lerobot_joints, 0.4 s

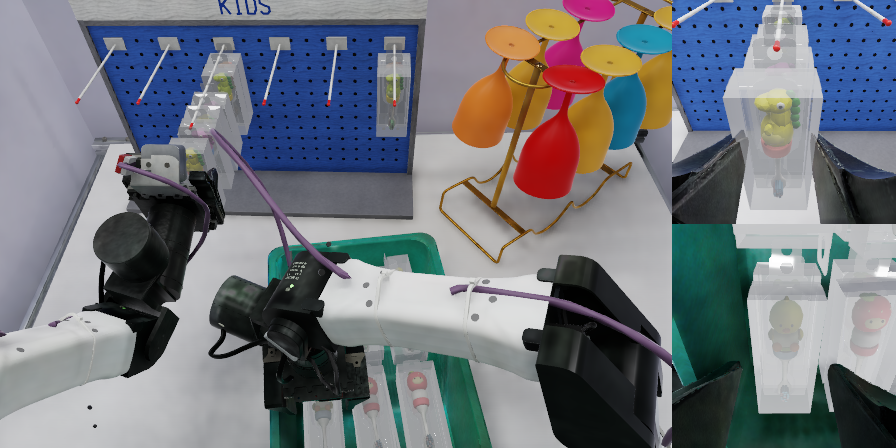R joints 67 115 94 -64 11 61, 150 51 89, 23 1 -97, 10 -99 2, 63. L joints -17 78 29 61 -16 3, 402 224 247, 98 -4 18, -4 -100 0, 48. Camera -122 -4 751, 65 5 -76, 2 -100 -4
{"right_j1.pos": 67.1, "right_j2.pos": 114.7, "right_j3.pos": 94.0, "right_j4.pos": -64.2, "right_j5.pos": 11.4, "right_j6.pos": 61.0, "right_grip.pos": 69, "left_j1.pos": -17.0, "left_j2.pos": 78.0, "left_j3.pos": 28.8, "left_j4.pos": 60.5, "left_j5.pos": -15.7, "left_j6.pos": 3.2, "left_grip.pos": 53}

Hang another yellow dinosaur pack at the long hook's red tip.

{"right_j1.pos": 67.2, "right_j2.pos": 115.7, "right_j3.pos": 90.4, "right_j4.pos": -59.7, "right_j5.pos": 11.2, "right_j6.pos": 61.2, "right_grip.pos": 70, "left_j1.pos": -16.8, "left_j2.pos": 79.3, "left_j3.pos": 29.8, "left_j4.pos": 60.4, "left_j5.pos": -15.6, "left_j6.pos": 3.1, "left_grip.pos": 39}
